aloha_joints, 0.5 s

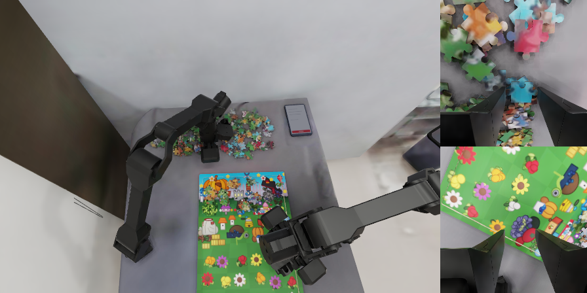R joints 52 67 53 -69 0 -15, -44 -116 113, -3 12 -99, 89 46 3, 36. L joints 21 126 97 -63 0 53, 330 69 15, -3 3 -100, -100 -2 3, 34. Camera -97 47 847, 46 -2 -89, -8 -100 -2
[0.375, 2.201, 1.687, -1.096, -0.001, 0.918, 0.40, 0.913, 1.178, 0.930, -1.204, -0.006, -0.267, 0.41]

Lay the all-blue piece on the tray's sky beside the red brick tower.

[0.375, 2.201, 1.686, -1.097, -0.001, 0.918, 0.33, 0.928, 1.182, 0.938, -1.207, -0.006, -0.263, 0.41]
